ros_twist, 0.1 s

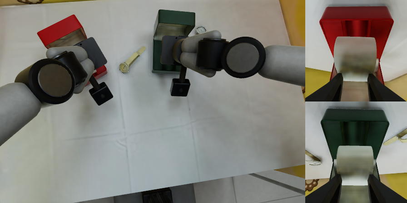R 464 -33 114, 41 -5 -91, 13 99 1, 35. L 458 222 110, 38 18 -91, -44 90 0, 32. Camera 262 121 627, 12 -14 -98, -12 -98 13

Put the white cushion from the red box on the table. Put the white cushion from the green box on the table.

right_twist: {linear: {x: -0.004, y: 0.003, z: -0.001}, angular: {x: 0.00, y: 0.00, z: 0.00}}
right_gripper: {position: 0.029}
left_twist: {linear: {x: 0.000, y: 0.000, z: 0.000}, angular: {x: 0.00, y: 0.00, z: 0.00}}
left_gripper: {position: 0.027}
